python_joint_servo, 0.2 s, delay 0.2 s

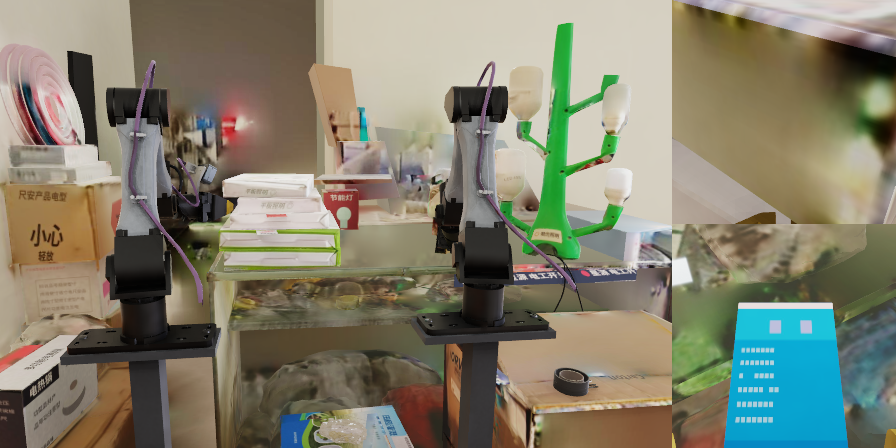R joints -12 115 44 38 16 9, 445 -400 28, 74 -43 -52, -50 -86 1, 61. L joints 9 118 58 49 66 9, 473 180 146, 53 -84 -8, -85 -53 4, 0. Camera -711 61 315, 98 -12 -18, -12 -99 0
right.servo_j([-0.208, 2.002, 0.768, 0.670, 0.276, 0.161])
right.gripper.move(0.061)
left.servo_j([0.150, 2.058, 1.006, 0.850, 1.157, 0.152])
left.gripper.move(0.000)

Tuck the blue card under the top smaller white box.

right.servo_j([-0.218, 2.075, 0.806, 0.705, 0.275, 0.160])
right.gripper.move(0.060)
